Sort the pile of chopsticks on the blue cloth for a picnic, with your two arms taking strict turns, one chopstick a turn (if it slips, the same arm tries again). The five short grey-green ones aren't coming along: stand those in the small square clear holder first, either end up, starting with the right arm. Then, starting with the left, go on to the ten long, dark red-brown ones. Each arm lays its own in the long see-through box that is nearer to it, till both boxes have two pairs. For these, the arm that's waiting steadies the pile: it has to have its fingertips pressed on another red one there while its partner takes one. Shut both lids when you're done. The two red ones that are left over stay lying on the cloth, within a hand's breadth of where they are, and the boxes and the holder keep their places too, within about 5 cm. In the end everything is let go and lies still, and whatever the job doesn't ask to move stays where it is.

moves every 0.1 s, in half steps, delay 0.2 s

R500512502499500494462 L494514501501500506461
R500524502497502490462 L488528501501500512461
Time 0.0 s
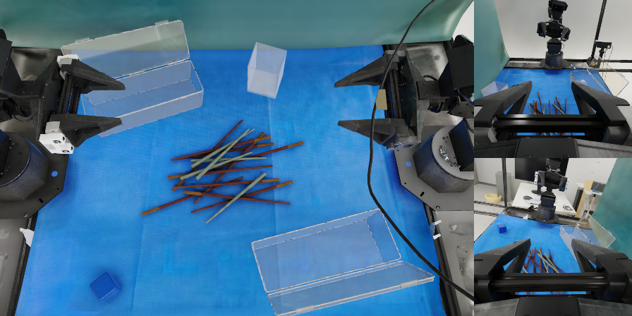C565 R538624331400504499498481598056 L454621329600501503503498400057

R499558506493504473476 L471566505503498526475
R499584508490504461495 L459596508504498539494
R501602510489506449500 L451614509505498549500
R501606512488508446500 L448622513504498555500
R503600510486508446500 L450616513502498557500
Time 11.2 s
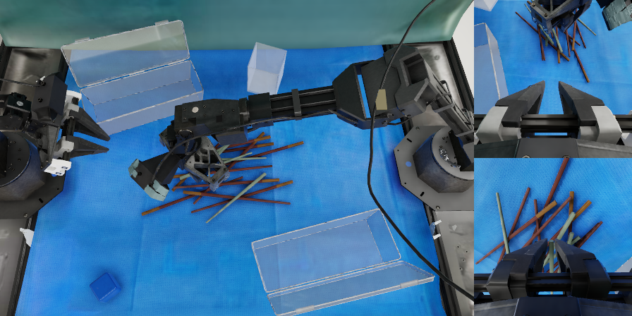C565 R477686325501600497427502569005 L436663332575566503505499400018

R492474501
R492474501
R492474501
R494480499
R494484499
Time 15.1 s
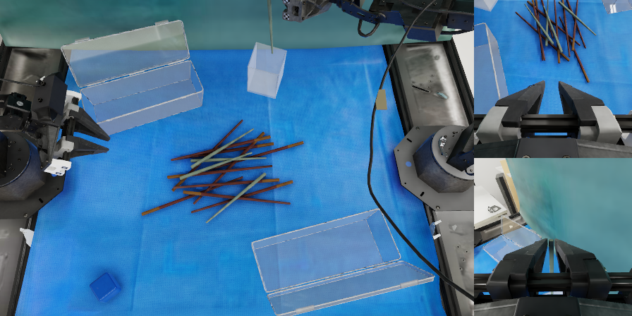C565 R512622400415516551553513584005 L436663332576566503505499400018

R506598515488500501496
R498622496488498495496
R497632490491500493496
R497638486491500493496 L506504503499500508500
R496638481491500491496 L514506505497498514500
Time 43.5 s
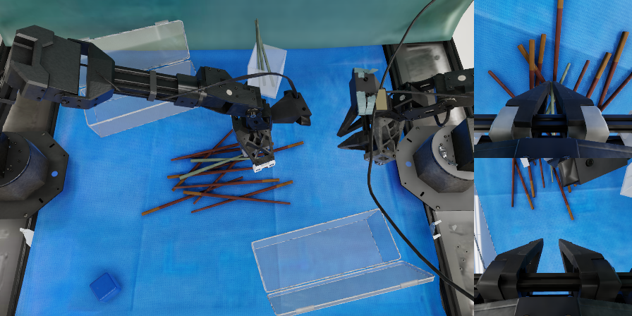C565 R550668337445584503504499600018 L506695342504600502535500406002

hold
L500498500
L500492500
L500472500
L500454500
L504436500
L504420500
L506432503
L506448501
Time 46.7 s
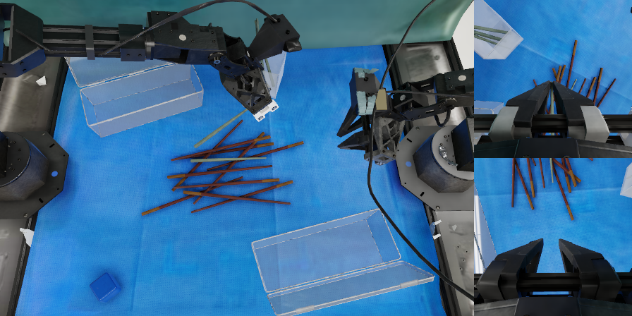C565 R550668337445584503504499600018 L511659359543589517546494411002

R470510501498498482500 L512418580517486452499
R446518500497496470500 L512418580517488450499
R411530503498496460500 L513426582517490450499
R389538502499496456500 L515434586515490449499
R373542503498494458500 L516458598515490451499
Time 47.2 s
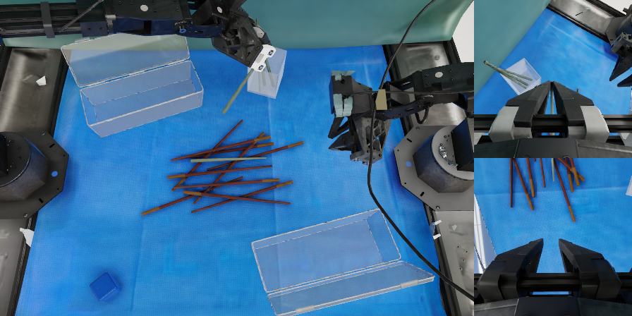C565 R543671337456590501503500600018 L514638376572562532551485415002

R367544500498494462500 L517478608515492449499
R363542502499494470500 L519502611515498451499
R363542502501494474500 L521524611513500455499
R361538499502496480500 L517538584509504469499
R361536499502496484500 L514546558504506478499
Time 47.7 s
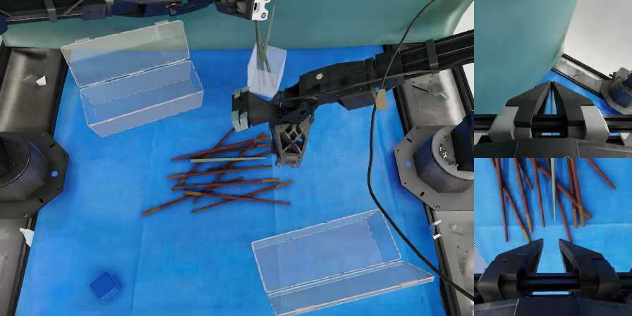C565 R516682338486599498500502600018 L518624398588522543547475416002

R371530499503496490500 L514564524501506488499
R381522502 L512584501498504496499
R418508499 L507606489
R448496499 L506624483496500504499
R474482499 L506624479496500504499
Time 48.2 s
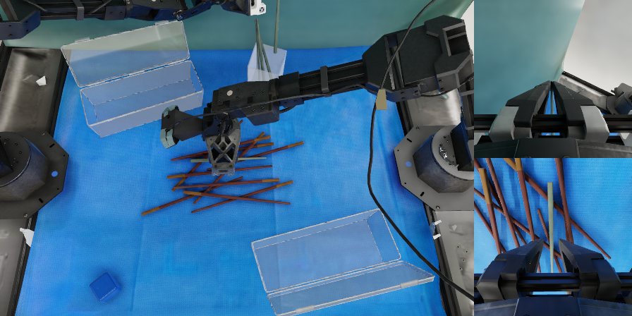C565 R489693338497600499497500600018 L519630407591507541542473413002

R488478499 L505622476496500504499
R492476499 L504604478496500504499
R492476497 L502594482495500506499
R492476499 L501572486495500506499
R494474499 L499558488495502506499
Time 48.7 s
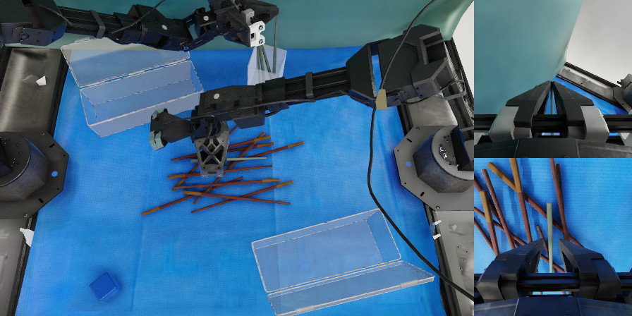C565 R485695338498600500497500600018 L520647405591506542542473414002

R496478498 L501548490495502506517
R494478497 L499542492497502506517
R496478500 L499540492497502506511
R496482500 L499542492495502506500
R496488502 L501540492495502506500
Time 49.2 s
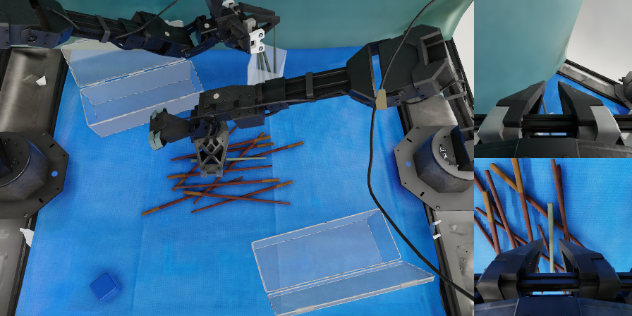C565 R484694338497600500497500600018 L520651404591506542542472414017

R498496502 L501538492495500506500
L499532494
L501518494
L500508496
L500504498
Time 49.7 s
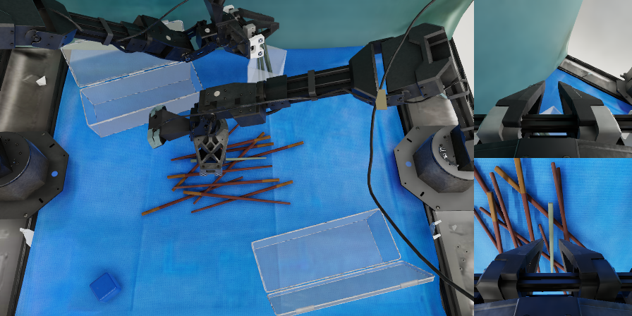C565 R484692338496600500497500600018 L520655404590509542543472414018

hold
hold
R506508501500500498500 L500488502
R512514499 L499474506
R514526499 L476456499
R514536499 L452434495
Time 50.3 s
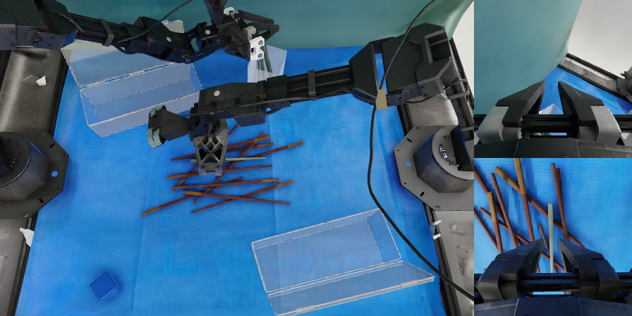C565 R484692338496600500497500600018 L520656403590510542543472414018

R506536499 L416440481504498502500
R500536500 L390460472505494511500
R504534500501498492500 L383486470505490527500
R506530499501498492500 L389502468508490539500
R508526499499500494500 L389516464507492549500
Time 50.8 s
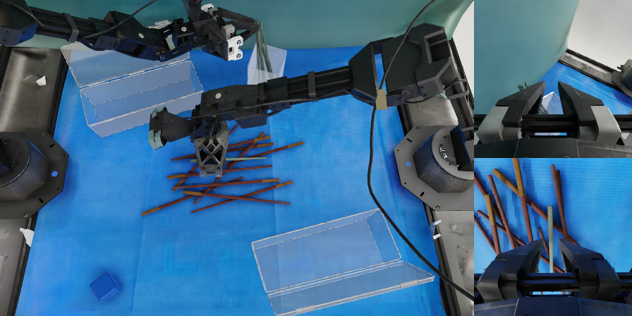C565 R483694338494600500497500600018 L506650397589515542545476414018

R508526499 L387524462504494553500
R508528499 L384526456499498552500
R508528501501498494500 L380532451494504554500
R506522499 L377534449491508551500
R504514496 L369538450489512551500
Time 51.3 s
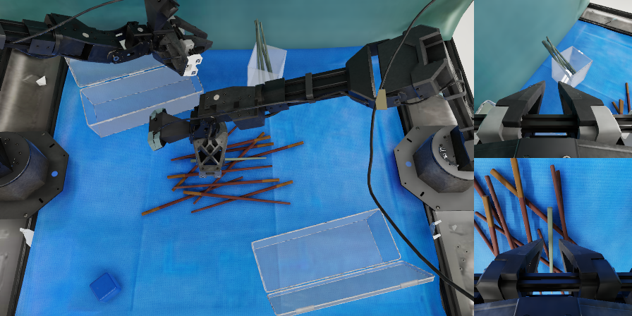C565 R483695338495600500497500600018 L481654389576545546552500414018

R502506498 L362540453483514546500
L361544447474514541500
L369542448466510533500
L377542449465510526500
L411530465472506515500
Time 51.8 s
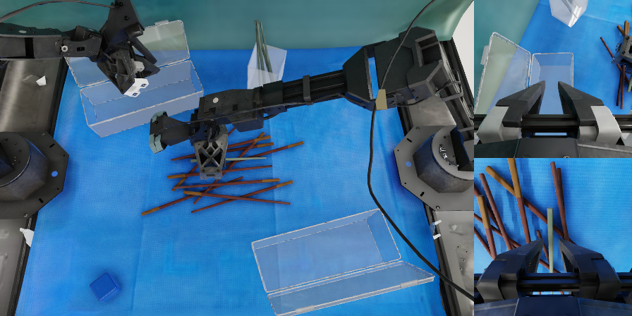C565 R484697338496600500497500600018 L453662377560573533537510408018

L440522478479500508500
L471516485487498505500
L489510493492498503500
L496508498494498501500
L496508500494498501500
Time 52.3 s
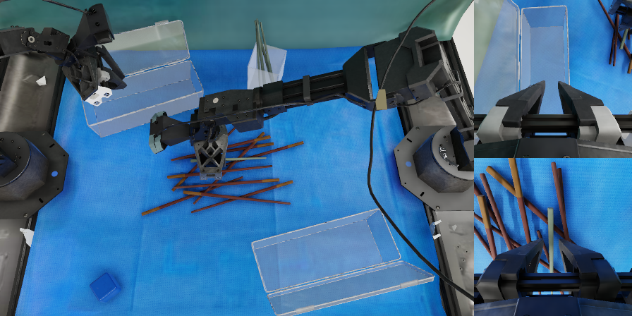C565 R484697338496600500496500600018 L438666371554582520533502405018

L498508500
L496508502
L498508502
L498504502
hold
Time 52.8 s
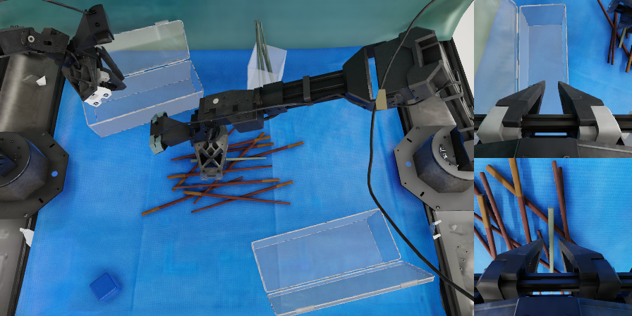C565 R484697338497600500496500600018 L437666371553582519533500405018

hold
hold
hold
R500500500500500500482
R500500502500502500482
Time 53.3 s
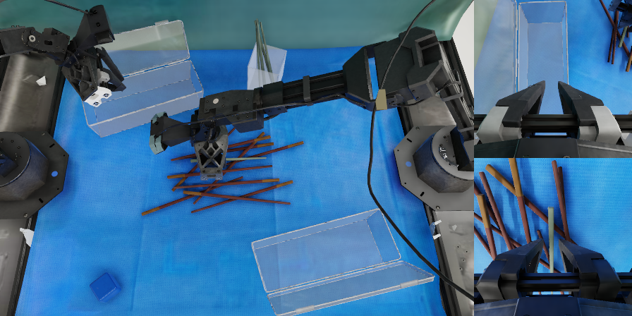C565 R484697338497600500496500600018 L437667371553583518533499406018

R500500502500502500494
hold
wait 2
R500496500
R500490500
R500472500
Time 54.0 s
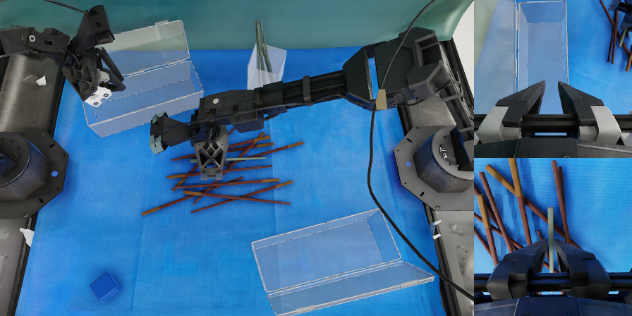C565 R484697338497600500496500600005 L437667371553583518533499406018

R498454500
R494432501
R486414501499500508496
R482422500499500510496
R482436502501500510496
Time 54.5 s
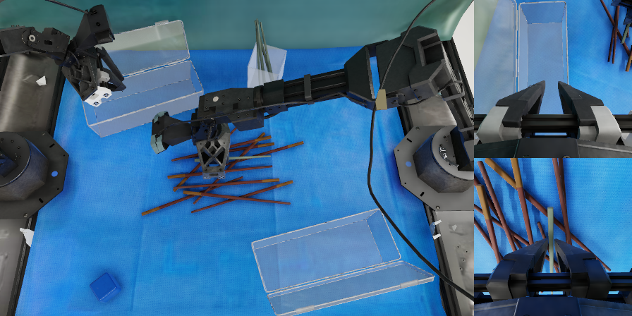C565 R486695338501600500497500600005 L437667371553583518533499406018

R484454502501500508496
R486462503501500508496
R484464502499500510496
R484464500499500510496
R484464500501500510496
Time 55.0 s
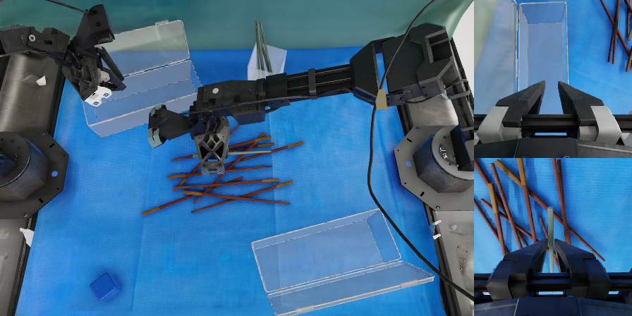C565 R486689338501600500497500600005 L437667371553583518533499406018

R484466502501500508496
R488476501499500506496
R492486501
R498492500
hold
hold
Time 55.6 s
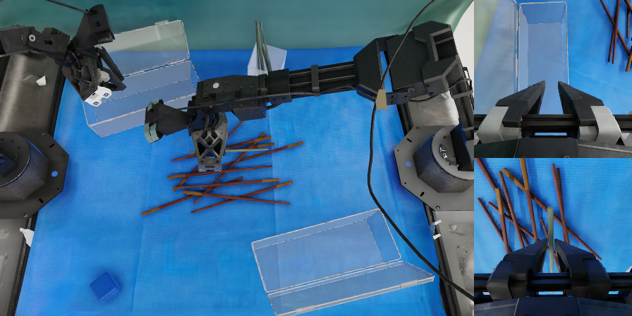C565 R484686338498600500497500600005 L437667371553583518533499406018

hold
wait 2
R503490510501502506496
R508482519501506512496
R522458543503514526496 L504502496
R534446562504520535496 L507504495498502502500
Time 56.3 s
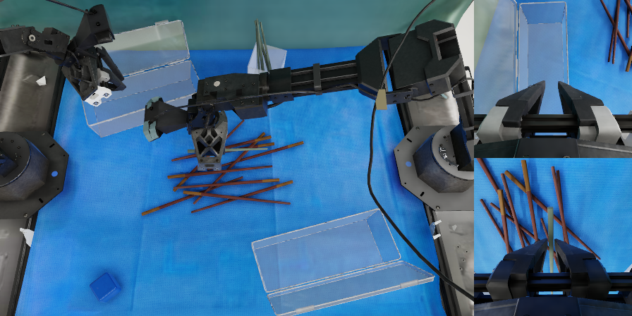C565 R483684338494600500497500600005 L437667371553583518533499406018

R538436578506524543496 L529518471491510509500
R542438581505526547496 L552530449484516514500
R540440577505524547496 L579544420481524524500
R540444575505524547496 L590550409483528530500
R541446571507524547496 L599552400489530531500
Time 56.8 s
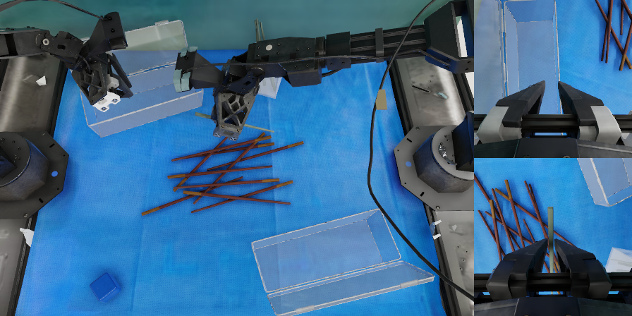C565 R489668351463593506511498599005 L443670366548587510529495404018

R541446571507524547496 L597554400493526531500
R539448570509522547496 L597554402499520528500
R539452570509522547496 L597552402503518524500
R541456573509524545496 L592550407508514519500
R540464575509524545496 L590546411512510515500
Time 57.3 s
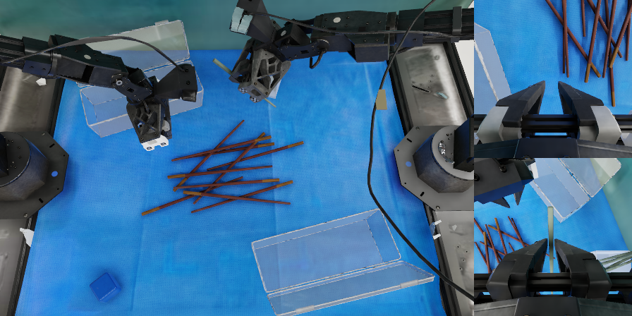C565 R496650366432570520528499596005 L464683346527596496515492401018

R544482581510524543496 L567530435511506509500
R545496587510524543496 L545516454508506505500
R549510592510526543496 L522504478
R550514596510526543496 L509496493
R547522585508524537496 L503492494
